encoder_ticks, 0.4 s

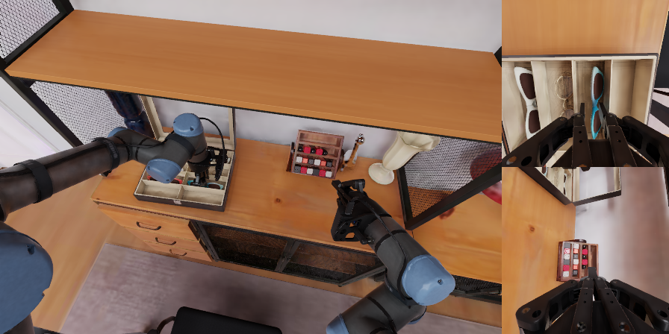R joints -50 -98 -132 24 77 -74, 574 -246 265, 81 39 -44, 47 3 88, 0. L joints -104 -125 -87 -58 90 72, 623 182 54, 0 0 -100, -100 -5 0, 24. Camera 217 -73 855, 52 10 -85, 19 -98 0
1479,929,542,2318,2922,1206,0,860,626,1061,1385,3073,2870,24

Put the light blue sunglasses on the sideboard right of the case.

1479,929,542,2318,2922,1206,0,860,622,1057,1392,3073,2870,24
